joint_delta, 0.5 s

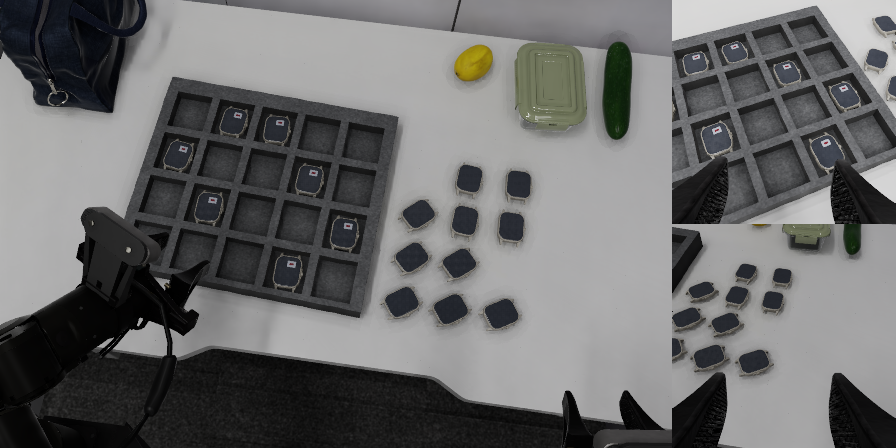R joints -4 4 -26 4 60 -7, 118 -294 241, 84 8 -54, 12 -99 4, 47. L joints -47 49 -31 32 30 -40, 221 163 229, 68 -35 -65, -46 -89 0, 49. Camera 16 -40 936, 35 5 -93, 13 -99 0

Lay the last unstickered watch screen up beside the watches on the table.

R500500500500500500501 L626425509302522757499
